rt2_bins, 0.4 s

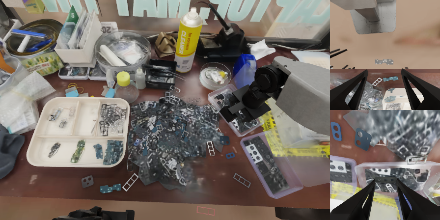R 580 -301 36, -2 -1 -100, 89 45 -2, 51. L 278 106 57, 0 0 -100, 8 100 0, 81. Camera 323 -8 586, 45 -6 -89, -4 -100 5

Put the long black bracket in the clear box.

0 129 128 128 128 128 128 142 129 128 128 128 128 128 21
